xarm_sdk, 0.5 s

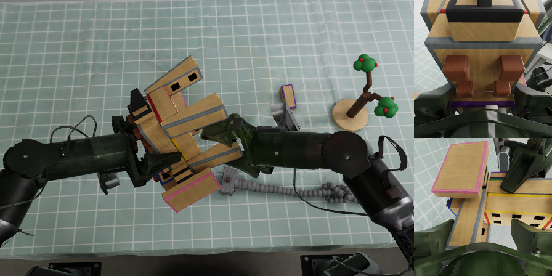R 223 -39 284, 27 81 -52, 25 46 85, 79. L 228 51 290, 28 -90 -34, -89 -38 26, 63. Camera 3 -12 856, 38 -1 -93, -3 -100 0
right.set_servo_cartesian([222.9, -39.0, 283.5, 121.2, -4.7, 158.6])
right.set_gripper_position(672)
left.set_servo_cartesian([228.2, 51.0, 289.8, 142.6, -64.4, -32.3])
left.set_gripper_position(539)

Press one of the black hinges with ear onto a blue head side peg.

right.set_servo_cartesian([231.2, -51.0, 279.2, 125.1, -3.3, 158.0])
right.set_gripper_position(662)
left.set_servo_cartesian([211.1, 53.5, 281.4, 151.8, -66.1, -40.9])
left.set_gripper_position(190)
